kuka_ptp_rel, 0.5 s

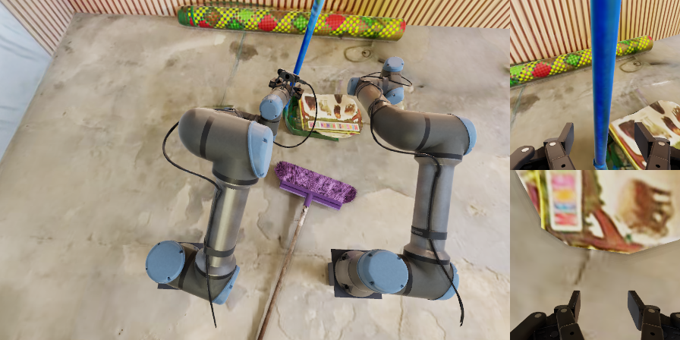R joints -94 -155 -55 -59 80 -103, 814 -545 87, 1 -14 -99, 99 14 -1, 58. L joints -107 -134 -96 21 87 7, 749 -72 328, 82 -32 -47, -40 -91 -8, 71. Camera -43 51 1183, 40 2 -92, 4 -100 0

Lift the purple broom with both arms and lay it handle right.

R: PTP_REL {A1 -0.19, A2 0.90, A3 -0.56, A4 -0.32, A5 0.00, A6 -0.20}
R: GRIP(57.9)
L: PTP_REL {A1 0.09, A2 0.67, A3 -1.26, A4 0.59, A5 -0.08, A6 0.04}
L: GRIP(71.8)
